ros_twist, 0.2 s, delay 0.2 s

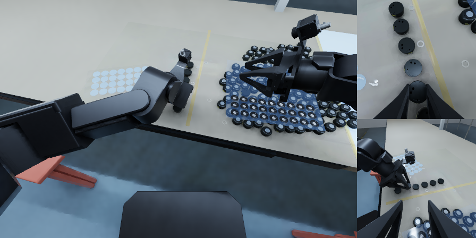R 493 -136 161, 46 82 -34, 87 -49 0, 38. L 534 17 29, 51 -28 -81, -49 -87 -1, 24. Base. Camera 217 24 422, 50 0 -87, 0 -100 0

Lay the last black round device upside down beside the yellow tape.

right_twist: {linear: {x: 0.000, y: 0.000, z: 0.000}, angular: {x: 0.00, y: 0.00, z: 0.00}}
right_gripper: {position: 0.039}
left_twist: {linear: {x: -0.014, y: -0.005, z: -0.022}, angular: {x: -0.02, y: 0.07, z: -0.01}}
left_gripper: {position: 0.013}
cmd_vel: {linear: {x: 0.000, y: 0.000}, angular: {z: 0.00}}
